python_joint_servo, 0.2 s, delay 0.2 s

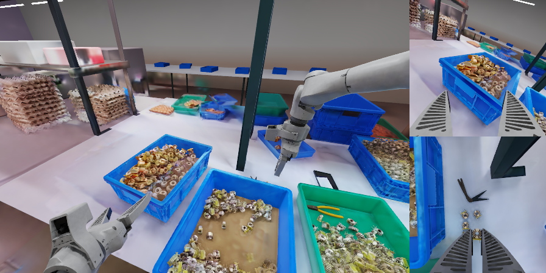R joints 43 -41 -134 -80 55 -44 51, 431 -289 100, 4 7 -100, 91 -42 1, 19. L joints 141 -18 -10 -166 -18 31 -11, 212 261 165, 92 0 -38, 13 -94 32, 119. Base. Camera -119 26 594, 87 0 -50, 0 -100 0
right.servo_j([0.746, -0.720, -2.335, -1.403, 0.968, -0.762, 0.886])
right.gripper.move(0.019)
left.servo_j([2.456, -0.309, -0.170, -2.903, -0.306, 0.548, -0.192])
left.gripper.move(0.119)
base.move(0.000, 0.000, 0.000)

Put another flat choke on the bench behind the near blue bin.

right.servo_j([0.642, -0.677, -2.330, -1.295, 0.949, -0.681, 0.883])
right.gripper.move(0.005)
